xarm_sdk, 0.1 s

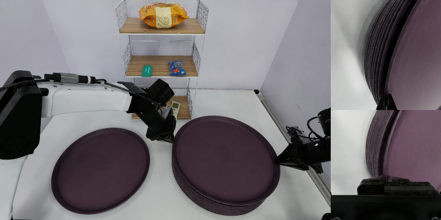R 218 -364 110, 26 45 -86, 27 82 51, 6. L 299 -21 105, 2 -52 -86, -16 -85 51, 4. Camera -84 5 589, 75 0 -66, 1 -100 1
right.set_servo_cartesian([218.4, -363.9, 110.5, 149.3, 5.3, 158.6])
right.set_gripper_position(54)
left.set_servo_cartesian([299.2, -21.0, 105.5, 149.2, -5.7, -7.4])
left.set_gripper_position(38)

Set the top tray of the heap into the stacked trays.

right.set_servo_cartesian([218.1, -363.1, 104.6, 149.4, 8.0, 161.1])
right.set_gripper_position(0)
left.set_servo_cartesian([308.0, -24.7, 114.0, 148.6, -8.8, -7.9])
left.set_gripper_position(0)
